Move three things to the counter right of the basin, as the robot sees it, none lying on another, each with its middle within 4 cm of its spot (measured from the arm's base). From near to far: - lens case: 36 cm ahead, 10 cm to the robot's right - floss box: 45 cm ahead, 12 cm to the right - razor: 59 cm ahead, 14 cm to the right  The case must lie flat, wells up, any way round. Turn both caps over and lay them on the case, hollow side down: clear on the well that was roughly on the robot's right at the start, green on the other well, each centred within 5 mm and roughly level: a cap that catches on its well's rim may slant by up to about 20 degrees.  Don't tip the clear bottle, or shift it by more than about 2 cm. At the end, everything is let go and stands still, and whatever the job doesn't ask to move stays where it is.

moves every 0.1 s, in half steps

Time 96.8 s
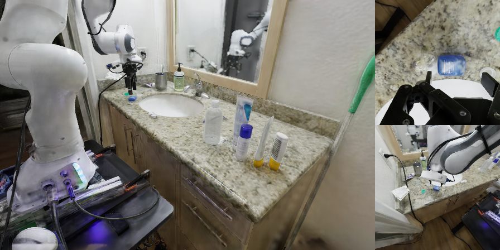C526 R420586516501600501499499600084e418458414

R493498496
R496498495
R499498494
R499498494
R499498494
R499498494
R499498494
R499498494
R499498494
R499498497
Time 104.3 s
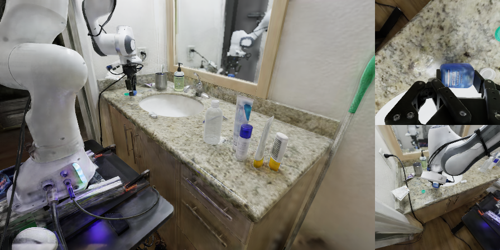C526 R420587516501600502499498600055e418458414

R492500490493502503490
R491498492
R492498495
R492496495
R492496495
R492496495
R492496495
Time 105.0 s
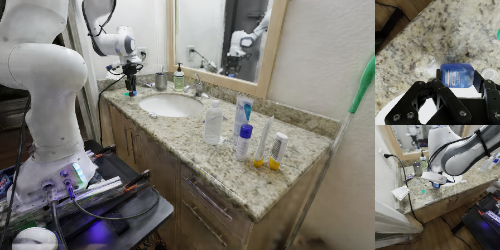C526 R420588515501600501499499600055e418458414

R492496495
R492496497
R493496503
R495496504
R497498505
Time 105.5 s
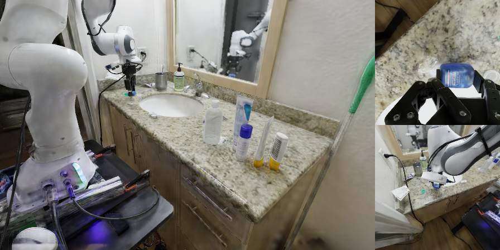C526 R419587514500600500499501600055e418458414

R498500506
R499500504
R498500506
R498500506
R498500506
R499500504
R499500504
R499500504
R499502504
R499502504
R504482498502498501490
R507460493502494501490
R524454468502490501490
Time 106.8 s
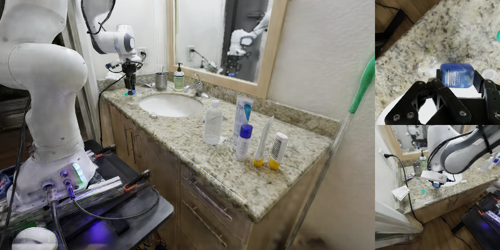C526 R419585514500600500499500600055e418457412

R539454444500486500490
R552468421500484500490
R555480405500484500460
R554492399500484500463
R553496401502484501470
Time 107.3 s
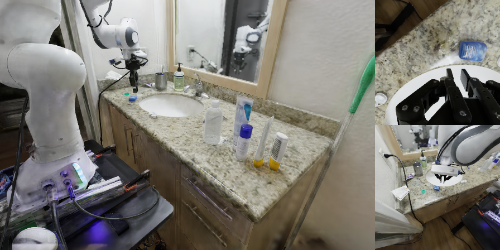C526 R427579504500600498492502600021e418451404

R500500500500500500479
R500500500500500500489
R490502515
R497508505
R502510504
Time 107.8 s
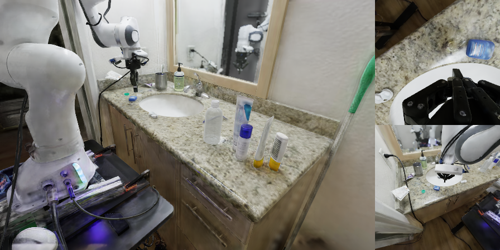C526 R429578500500600497489503599000e418450401

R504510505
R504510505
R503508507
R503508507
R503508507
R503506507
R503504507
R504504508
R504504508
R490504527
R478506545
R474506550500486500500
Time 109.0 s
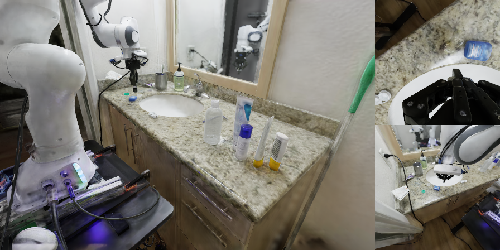C526 R427578502499600498489502599000e418450402

R475508546500470500500
R483510537501456498540
R492510531499446497540
R499508528499442497540
R500508526499438497540
